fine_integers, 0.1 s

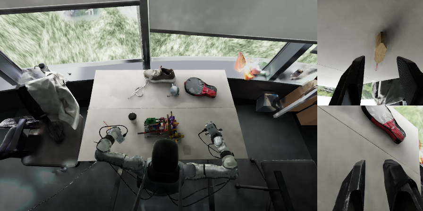R 313 -291 157, 88 17 -43, 39 -79 48, 21. L 247 363 47, 32 37 -87, -75 66 0, 37. Camera -92 37 1154, 46 1 -89, 7 -100 2
31285,-29061,15739,23292,9196,15439,2118,24675,36343,4736,-10940,24254,2935,3667

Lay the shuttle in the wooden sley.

31264,-29053,15752,23289,9202,15437,2058,25209,36689,3666,-10923,24248,2828,3774
